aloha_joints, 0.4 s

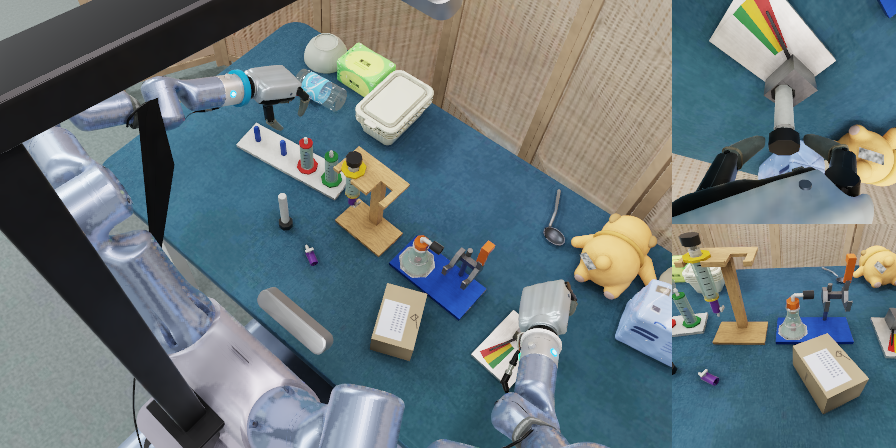R joints 32 -71 22 -90 -69 36 -61, 466 -303 117, 31 -35 -88, 76 65 1, 39, tips 3 69 132, 5 130 140, -7 87 84, -25 86 81, -44 91 80. L joints -11 -75 -66 -88 -42 6 143, 465 350 166, 3 -28 -96, 99 -13 6, 44, tips -1 61 137, 1 127 145, 11 83 87, 29 84 82, 48 90 80. Camera -112 -302 1196, 38 34 -86, 67 -74 0
[-0.193, -1.306, -1.149, -1.529, -0.739, 0.096, 2.499, 0.45, -0.001, 0.061, 0.137, 0.001, 0.127, 0.145, 0.011, 0.083, 0.087, 0.029, 0.084, 0.082, 0.048, 0.090, 0.080, 0.556, -1.236, 0.379, -1.575, -1.203, 0.630, -1.062, 0.39, 0.003, 0.069, 0.132, 0.005, 0.130, 0.140, -0.007, 0.087, 0.084, -0.025, 0.086, 0.081, -0.044, 0.091, 0.080]

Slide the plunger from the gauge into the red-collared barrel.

[-0.306, -1.277, -1.055, -1.440, -0.788, 0.075, 2.481, 0.53, -0.001, 0.061, 0.137, 0.001, 0.127, 0.145, 0.011, 0.083, 0.087, 0.029, 0.084, 0.082, 0.048, 0.090, 0.080, 0.556, -1.236, 0.379, -1.575, -1.203, 0.630, -1.062, 0.46, 0.003, 0.070, 0.132, 0.005, 0.130, 0.139, -0.007, 0.087, 0.084, -0.025, 0.086, 0.081, -0.044, 0.091, 0.080]
